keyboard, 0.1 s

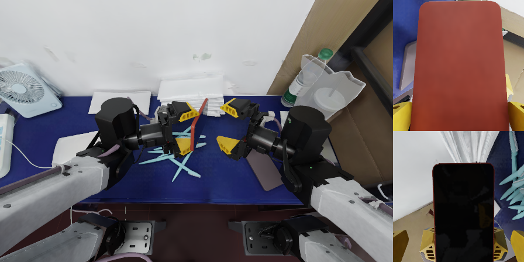R 72 386 219, -80 26 54, -3 89 -46, 94. L -8 386 208, 94 20 29, 5 -89 45, 84. Camera 540, 0 89 46, 100 0 0

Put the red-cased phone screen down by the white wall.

R> d12 r2 s5 q1 l4 L> x13
